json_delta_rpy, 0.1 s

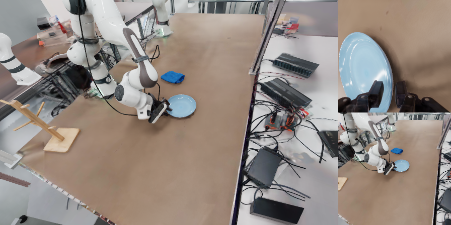R 69 548 30, -51 31 -80, 68 -43 -59, 19. Camera 588 880 734, -55 -35 -76, -41 91 -11

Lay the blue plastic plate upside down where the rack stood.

{"arm": {"position": {"x": -1.4, "y": 1.3, "z": -1.7}, "grip": 0.32}}
